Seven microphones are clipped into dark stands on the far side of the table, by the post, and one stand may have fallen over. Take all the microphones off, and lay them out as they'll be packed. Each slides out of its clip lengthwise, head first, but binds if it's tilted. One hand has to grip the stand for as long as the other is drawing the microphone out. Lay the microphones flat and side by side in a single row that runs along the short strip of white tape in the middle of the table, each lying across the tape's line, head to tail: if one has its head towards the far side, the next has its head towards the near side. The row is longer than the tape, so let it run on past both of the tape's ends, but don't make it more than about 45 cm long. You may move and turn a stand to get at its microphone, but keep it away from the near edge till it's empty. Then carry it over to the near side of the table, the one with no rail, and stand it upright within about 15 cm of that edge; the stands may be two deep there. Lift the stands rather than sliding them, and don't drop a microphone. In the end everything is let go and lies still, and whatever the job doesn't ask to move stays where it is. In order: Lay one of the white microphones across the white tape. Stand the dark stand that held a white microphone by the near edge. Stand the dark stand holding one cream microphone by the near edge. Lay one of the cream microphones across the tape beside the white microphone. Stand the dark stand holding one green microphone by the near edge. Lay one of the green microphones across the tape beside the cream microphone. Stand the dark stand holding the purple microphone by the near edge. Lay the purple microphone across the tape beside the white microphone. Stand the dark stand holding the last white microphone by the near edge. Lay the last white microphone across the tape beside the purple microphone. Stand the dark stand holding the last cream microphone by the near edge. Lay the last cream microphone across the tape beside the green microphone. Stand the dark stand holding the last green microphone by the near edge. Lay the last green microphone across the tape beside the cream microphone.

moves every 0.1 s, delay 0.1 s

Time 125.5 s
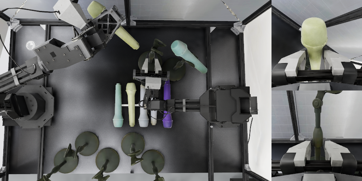C586 R516690299503506600600495497024 L481648316519575564576448539034

R492464470503486501490 L488509485493506504490
R494464466502485501490 L489512482492507504490
R495467470502486502490 L491511484493506504490
R495468466503484502490 L492513483492507504490
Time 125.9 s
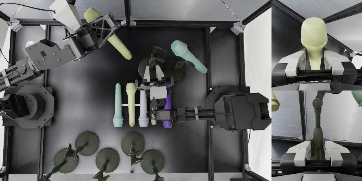C586 R515682289489506599599494511024 L477651310519581555581455537034

R497469464503483501490 L492516480492508504490
R497473470503486501490 L495513484493506503490
R499474467502485502490 L496515484493505503490
R503475464502484502490 L496518480492506504490
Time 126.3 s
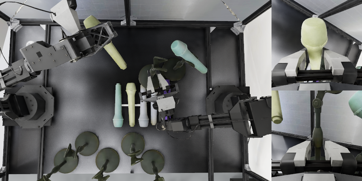C586 R516676278474506596596493526024 L475656304520586546586462534034

R502479472502487503490 L497514484494505503490
R503481469503485503490 L497515483494505503490
R507483465502483502490 L498519480493506503490
R512484460502481503490 L498523476491507504490
